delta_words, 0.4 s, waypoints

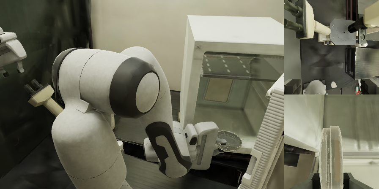R 291 571 629, 99 3 11, 3 -100 1, 23. L -514 365 829, 33 94 -11, 89 -35 -31, 78. Camera 847, 0 49 87, 100 0 0

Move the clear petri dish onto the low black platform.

R left 175 up 26 near 34 cw 29 tipright 2 close 5 L right 0 tipaway 0 open 1
